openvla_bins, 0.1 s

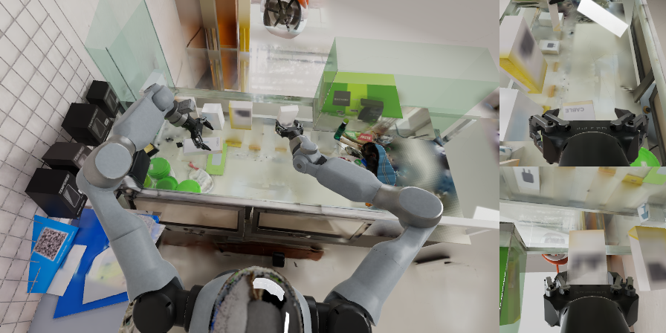R 154 -200 1120, -17 -60 78, -99 10 -13, 71. L -161 -115 1111, 52 38 76, -4 90 -42, 101. Camera 1038, 1 -44 -90

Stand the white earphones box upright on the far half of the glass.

135 125 132 124 133 135 164 125 127 130 127 126 125 255
